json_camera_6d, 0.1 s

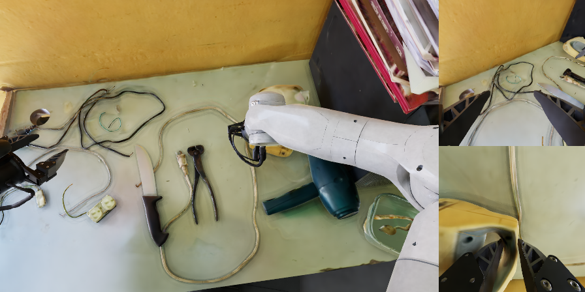R 96 -42 851, 0 7 100, -100 1 0, 24. L -405 1 709, 36 -46 81, 89 43 -16, 82. Camera 799, 0 -40 -91
{"right": {"position": [0.096, -0.042, 0.851], "rotation": [0.008, 0.998, -0.067, -1.000, 0.008, -0.002], "gripper": 0.024}, "left": {"position": [-0.405, 0.001, 0.709], "rotation": [0.274, -0.778, -0.566, 0.890, 0.428, -0.158], "gripper": 0.082}}

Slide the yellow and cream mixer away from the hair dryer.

{"right": {"position": [0.100, -0.034, 0.846], "rotation": [0.064, 0.996, -0.066, -0.998, 0.062, -0.026], "gripper": 0.000}, "left": {"position": [-0.405, 0.001, 0.709], "rotation": [0.274, -0.778, -0.566, 0.890, 0.428, -0.158], "gripper": 0.082}}
